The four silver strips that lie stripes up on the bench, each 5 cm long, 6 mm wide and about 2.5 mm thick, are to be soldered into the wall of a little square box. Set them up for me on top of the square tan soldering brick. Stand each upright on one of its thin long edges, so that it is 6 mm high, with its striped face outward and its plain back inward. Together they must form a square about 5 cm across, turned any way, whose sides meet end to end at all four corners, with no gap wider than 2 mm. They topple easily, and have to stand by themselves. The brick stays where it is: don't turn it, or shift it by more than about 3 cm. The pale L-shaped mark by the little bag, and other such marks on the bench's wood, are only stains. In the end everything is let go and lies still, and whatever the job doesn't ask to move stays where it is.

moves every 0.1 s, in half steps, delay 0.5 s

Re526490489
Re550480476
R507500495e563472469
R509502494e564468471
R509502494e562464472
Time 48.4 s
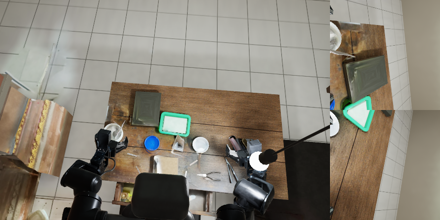C569 R584784319484556581598499520107e569780206 L445787328517558580598502478107e419781218

R509504496e560460474
R517502495499502494500e568452473
R522502496499502494500e572446474
R520502496497504494500e575440475
R514500499e575436479
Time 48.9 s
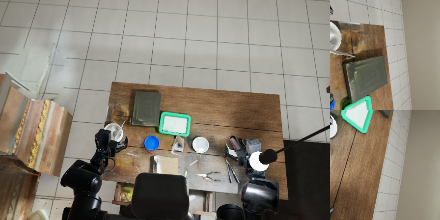C569 R582784319482555582598501521107e581774201 L445787328517558580598502478107e419781218

R508496498e573430480
R506500497e570426482
Re569424487
hold
hold
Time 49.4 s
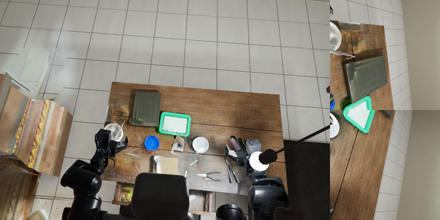C569 R583784319483556581598499521107e592765197 L445787328517558580598502478107e419781218

R499496504
R499496504
hold
hold
hold
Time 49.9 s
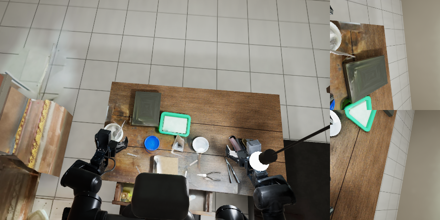C569 R584784318484557581598498521107e602755194 L445787328517558580598502478107e419781218

hold
hold
hold
R491504496496494499460
R482510491493490497460
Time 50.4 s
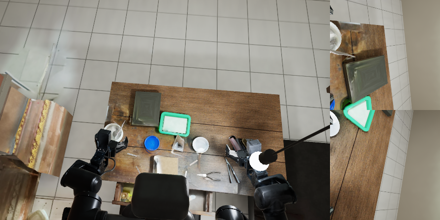C569 R584784319484556581598499520107e604753194 L445787328517558580598502478107e419781218

R466520480485482495462
R448532471478474494481
R439532471478470492493
R439532469480470492500
R460518481489480494500
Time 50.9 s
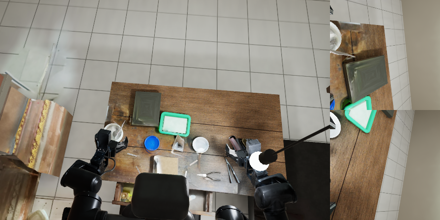C569 R583785318482558579597499523079e606751196 L445787328517558580598502478107e419781218

R459520479487482494500
R446530472482478491500
R457520480488480492500
R456520482490480492500
R448528473486478489500
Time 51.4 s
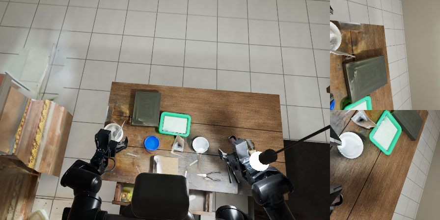C569 R570792311471572563590499543060e613746203 L445787328517558580598502478107e419781218

R455522478488480490500
R456518484490480490500
R449526477488476488500
R455518486490480492500e498510564
R455516488492480491500e487522568
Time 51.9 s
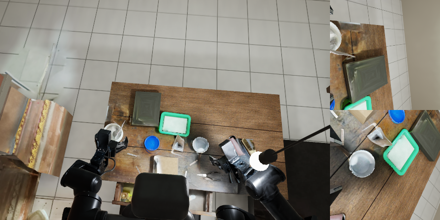C569 R559800304467582547581499558060e618744214 L445787328517558580598502478107e419781218

R451526479489476486500
R452518485492482489500
R445514488492480491500e464536568
R443524480489476486500e471512591
R457518488494482489500
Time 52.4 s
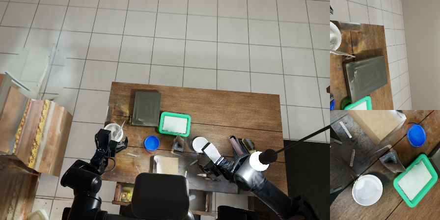C569 R549806298469590532570499571060e617747230 L445787328517558580598502478107e419781218

R462520493496480489500
R451530479491476483500
R462522483491480487500e472486579
R473528495495482487500
R476538492497482484500
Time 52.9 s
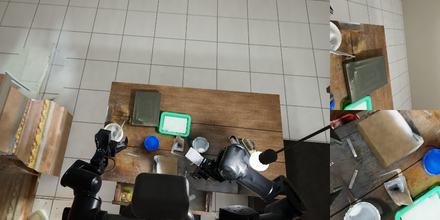C569 R537813292475595518557499582060e609755247 L445787328517558580598502478107e419781218

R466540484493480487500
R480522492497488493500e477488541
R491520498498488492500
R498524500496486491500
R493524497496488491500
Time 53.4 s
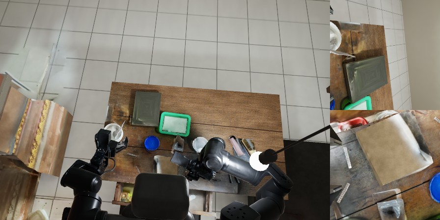C569 R529821287485598508543499590060e601754262 L445787328517558580598502478107e419781218

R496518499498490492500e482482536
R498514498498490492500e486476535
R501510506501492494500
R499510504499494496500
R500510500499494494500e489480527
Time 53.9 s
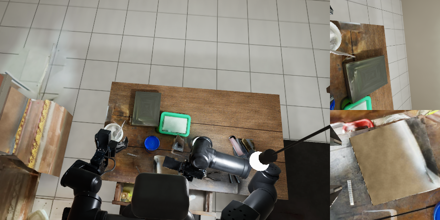C569 R526827286492600504533499595060e595754270 L445787328517558580598502478107e419781218

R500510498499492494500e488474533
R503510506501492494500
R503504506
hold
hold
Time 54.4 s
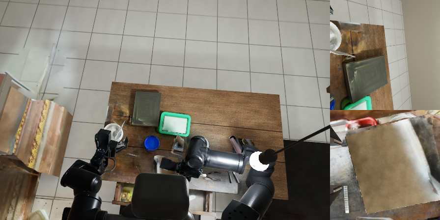C569 R525831285496600501527500596060e592751276 L445787328517558580598502478107e419781218

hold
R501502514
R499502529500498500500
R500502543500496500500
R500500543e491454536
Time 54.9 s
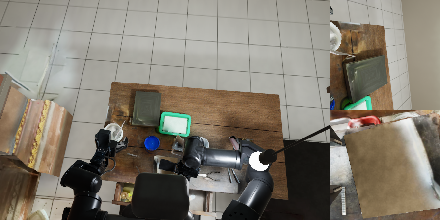C569 R526832286499600501524499597060e590748280 L445787328517558580598502478107e419781218

R500500541e489448539
R506498540504496497500
R504498534
R499498518
R501500514e493472518
R500502512e492468520
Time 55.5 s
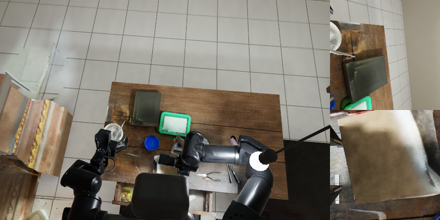C569 R525833293498600500523501597060e588743284 L445787328517558580598502478107e419781218

R506500519
R503498516502498500500
R500500512
R498500513
R500500508e490480512
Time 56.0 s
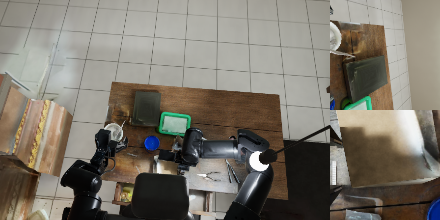C569 R525833298498600500521500598060e587738288 L445787328517558580598502478107e419781218

R499500504e492482512
R503500506
R501500504
hold
hold
